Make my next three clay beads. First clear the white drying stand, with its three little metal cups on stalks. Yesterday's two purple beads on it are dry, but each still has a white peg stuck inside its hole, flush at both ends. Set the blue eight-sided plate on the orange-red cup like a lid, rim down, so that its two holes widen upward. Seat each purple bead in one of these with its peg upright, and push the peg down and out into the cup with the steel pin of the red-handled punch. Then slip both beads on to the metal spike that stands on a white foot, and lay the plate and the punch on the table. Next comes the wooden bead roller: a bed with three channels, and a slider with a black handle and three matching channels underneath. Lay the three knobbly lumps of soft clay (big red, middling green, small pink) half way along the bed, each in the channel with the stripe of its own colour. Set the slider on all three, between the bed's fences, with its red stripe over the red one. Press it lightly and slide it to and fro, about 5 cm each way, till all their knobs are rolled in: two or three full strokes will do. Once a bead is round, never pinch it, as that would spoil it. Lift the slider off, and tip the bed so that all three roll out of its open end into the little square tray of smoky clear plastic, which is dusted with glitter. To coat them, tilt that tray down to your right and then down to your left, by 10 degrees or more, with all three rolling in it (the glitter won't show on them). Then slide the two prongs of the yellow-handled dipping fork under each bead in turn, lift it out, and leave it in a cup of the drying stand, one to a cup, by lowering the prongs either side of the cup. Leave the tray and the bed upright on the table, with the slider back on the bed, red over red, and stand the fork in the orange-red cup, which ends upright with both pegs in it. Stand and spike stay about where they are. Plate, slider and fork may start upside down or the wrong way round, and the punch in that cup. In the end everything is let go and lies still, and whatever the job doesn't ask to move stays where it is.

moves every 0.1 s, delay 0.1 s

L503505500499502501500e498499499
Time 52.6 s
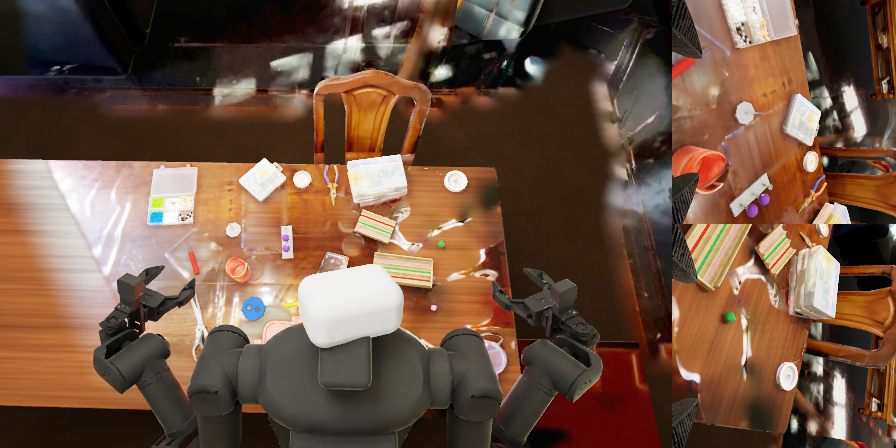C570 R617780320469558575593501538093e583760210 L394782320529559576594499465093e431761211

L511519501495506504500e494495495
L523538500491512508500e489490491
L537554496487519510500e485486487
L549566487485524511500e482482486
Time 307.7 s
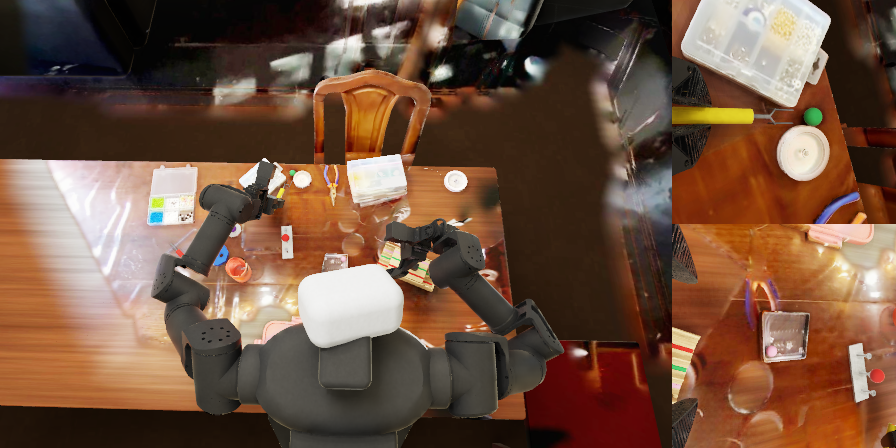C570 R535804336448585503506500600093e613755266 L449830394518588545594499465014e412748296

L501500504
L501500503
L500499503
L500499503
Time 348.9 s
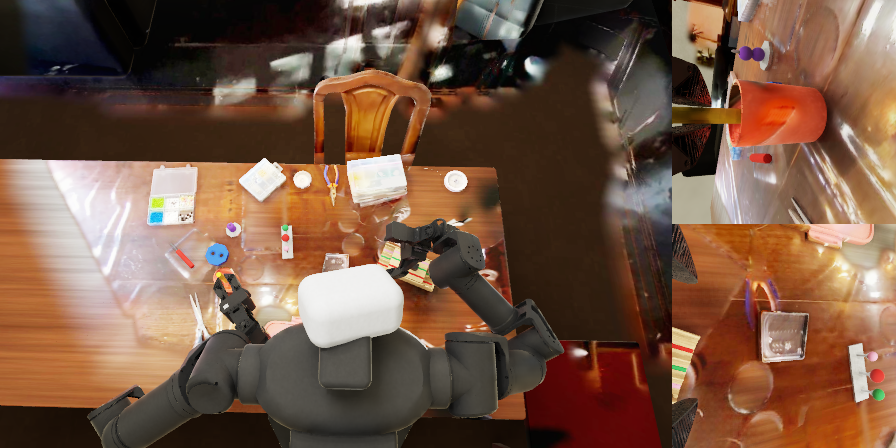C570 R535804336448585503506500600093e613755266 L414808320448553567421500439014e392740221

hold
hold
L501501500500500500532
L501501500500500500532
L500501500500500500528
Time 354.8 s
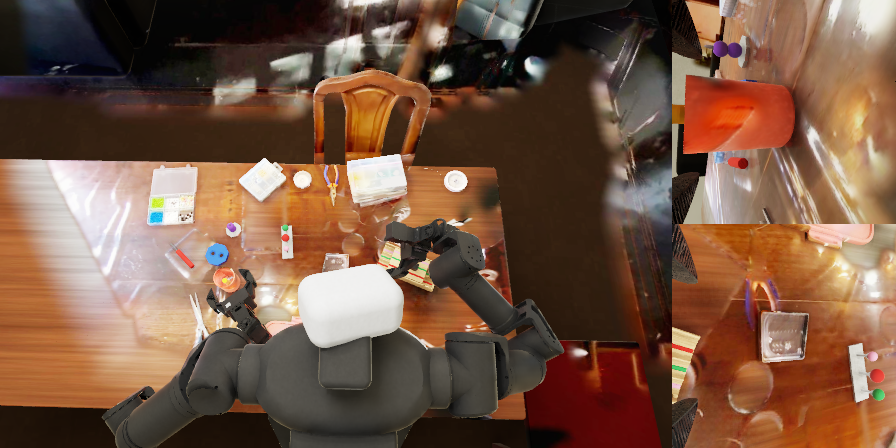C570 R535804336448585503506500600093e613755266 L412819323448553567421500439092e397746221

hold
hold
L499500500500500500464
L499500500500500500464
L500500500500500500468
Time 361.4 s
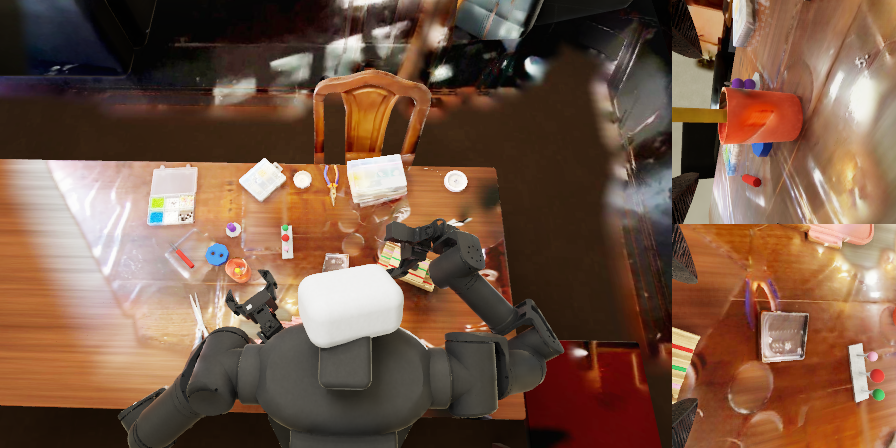C570 R535804336448585503506500600093e613755266 L430809320448553568421501439093e403751220

done
